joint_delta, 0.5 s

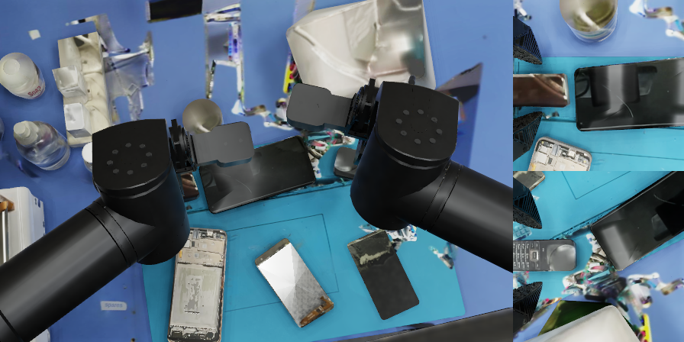R joints -19 -22 55 -94 39 75 63, 333 -158 52, 0 1 -100, 91 -42 0, 66. L joints -31 26 -72 -86 -27 58 -57, 351 132 18, 1 0 -100, -100 -4 -1, 59. Camera 162 34 993, 19 -3 -98, -18 -98 0

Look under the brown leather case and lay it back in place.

R500500500500500500500499 L505492505523506485511499
